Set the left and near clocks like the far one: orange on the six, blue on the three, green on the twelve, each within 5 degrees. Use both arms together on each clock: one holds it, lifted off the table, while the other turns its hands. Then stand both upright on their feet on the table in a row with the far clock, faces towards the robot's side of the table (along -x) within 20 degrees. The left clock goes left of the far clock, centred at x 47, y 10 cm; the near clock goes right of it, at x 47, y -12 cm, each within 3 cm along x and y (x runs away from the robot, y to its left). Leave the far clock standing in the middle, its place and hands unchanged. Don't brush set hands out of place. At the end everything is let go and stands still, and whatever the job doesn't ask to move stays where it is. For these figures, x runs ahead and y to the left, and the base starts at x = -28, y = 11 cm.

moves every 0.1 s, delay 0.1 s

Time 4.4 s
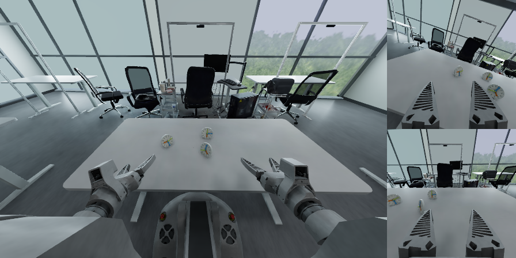C536 R572604335500538593600501499119e549560174 L439605335498539592594469515119e458559173 E500536

B521493500
B521493500
B521493500
B521493500
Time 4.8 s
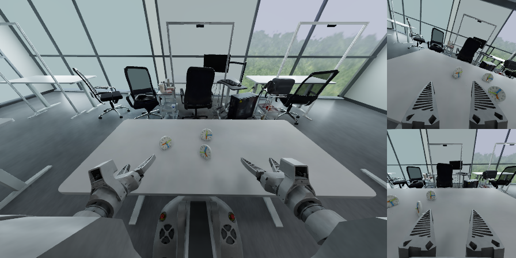C536 R572605336501538593600501499119e548561175 L440606336498539592594469515119e458560174 E500536

B521493500
B521493500
B521493500
B521493500
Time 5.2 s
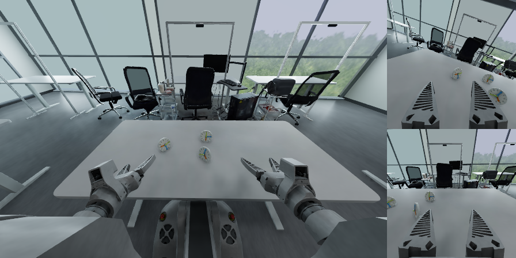C537 R573606336500538593600501499119e550563175 L440608335498539592594469516119e459561173 E500536

B521493500
B521493500
B521493501
B521492500
